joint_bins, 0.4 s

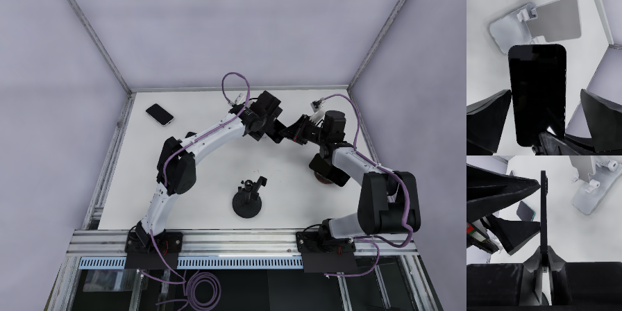R joints 2 84 44 14 -39 36, 375 -172 156, 68 65 -33, 23 -62 -75, 7. L joints -48 129 120 -40 -22 -88, 425 -120 156, 69 -20 -69, 48 -59 65, 90. Camera -127 5 847, 50 2 -87, 0 -100 -2

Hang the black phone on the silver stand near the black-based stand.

125 149 149 119 112 104 0 138 108 117 104 137 130 255
